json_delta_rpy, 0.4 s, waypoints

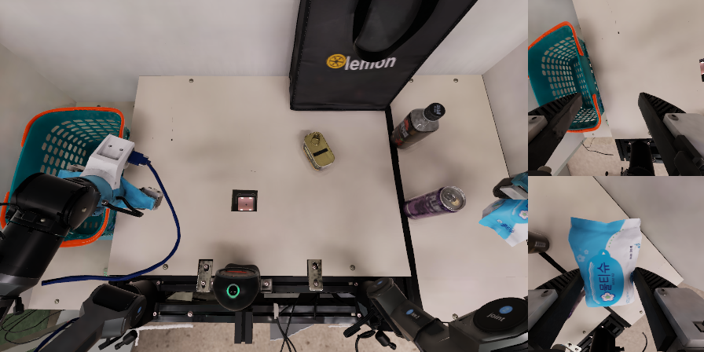R 192 -547 316, 18 -21 -96, -71 -71 2, 76. L 244 280 298, 32 17 -93, -28 -93 -26, 91. Camera 111 -25 834, 28 1 -96, 0 -100 -1

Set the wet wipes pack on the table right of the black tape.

{"right": {"position": {"x": 1.1, "y": -0.1, "z": -77.0}, "rotation": {"roll": 10.1, "pitch": 7.5, "yaw": 0.7}, "grip": 0.38}, "left": {"position": {"x": -0.2, "y": -0.2, "z": 0.0}, "grip": 1.00}}
